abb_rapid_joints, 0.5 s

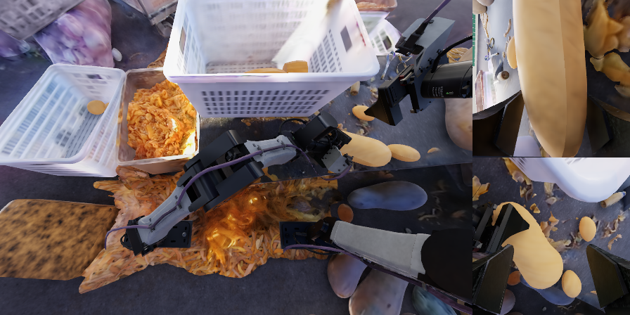R joints -28 88 91 -64 -32 -69, 343 -364 250, 61 26 -75, 66 -70 29, 87. L joints -59 145 104 14 24 71, 318 -344 49, 8 -91 -41, -53 31 -79, 71. Camera 74 1 564, 32 0 -95, 1 -100 0
T_ROB_R: MoveAbsJ [-28.4,88.0,90.7,-63.8,-31.6,-69.0], vmax, fine, tool0;
T_ROB_R: g_MoveTo 87.0;
T_ROB_L: MoveAbsJ [-58.5,144.6,104.1,13.9,24.1,71.3], vmax, fine, tool0;
T_ROB_L: g_MoveTo 71.3;

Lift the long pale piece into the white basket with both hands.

T_ROB_R: MoveAbsJ [-28.4,88.0,90.7,-63.7,-31.6,-69.0], vmax, fine, tool0;
T_ROB_R: g_MoveTo 86.2;
T_ROB_L: MoveAbsJ [-64.0,128.6,76.5,22.5,-1.1,59.3], vmax, fine, tool0;
T_ROB_L: g_MoveTo 60.9;
